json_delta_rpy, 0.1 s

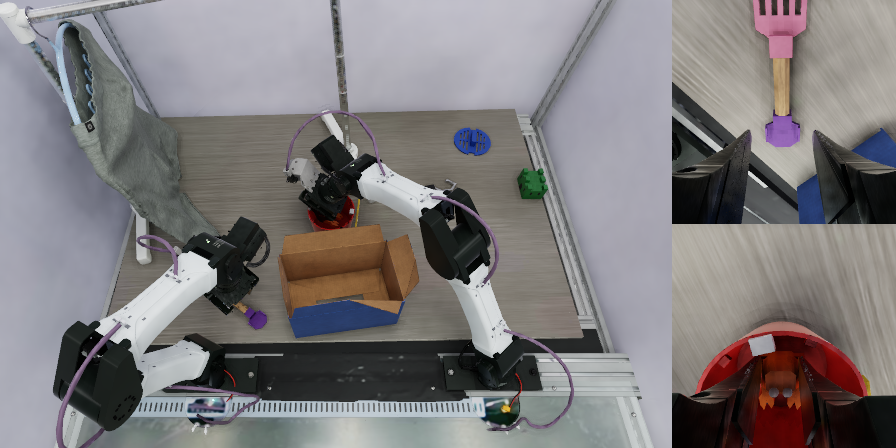R 388 64 55, 20 52 -83, 93 -36 0, 30. L 153 251 73, 19 27 -94, 80 -60 -1, 47. Camera -175 17 950, 51 1 -86, -1 -100 -2

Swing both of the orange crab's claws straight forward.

{"right": {"position": {"x": -0.1, "y": 0.1, "z": -2.7}, "grip": 0.00}, "left": {"grip": 0.53}}
